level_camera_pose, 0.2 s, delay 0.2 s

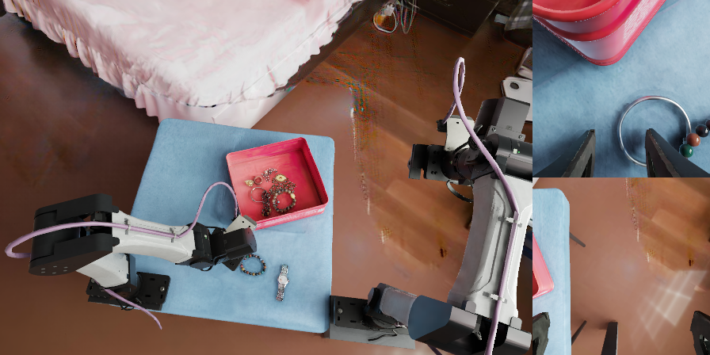R 371 597 342, 7 88 47, 99 -1 -13, 90. L -62 891 250, 25 90 34, 80 0 -60, 32. Camera 908, 2 89 46, 100 -2 0
R593649336507588547599499487090 L484723313525590534580500440032

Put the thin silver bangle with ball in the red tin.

R593649335 L484724312525591534580501441031
